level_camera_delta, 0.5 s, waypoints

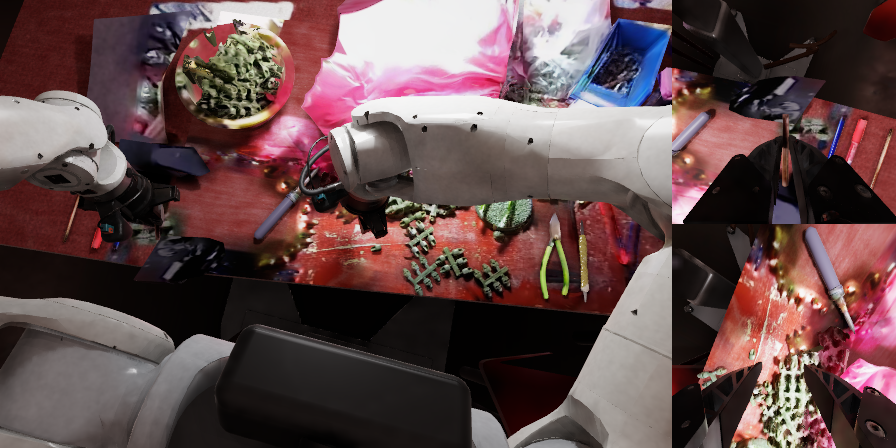R 47 711 210, -2 100 -1, -35 1 94, 49. L -313 709 189, 2 99 -14, -99 1 -10, 6. Camera 810, 0 97 25, 100 0 0

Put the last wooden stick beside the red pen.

R353531518502445498489 L335537511489526501494
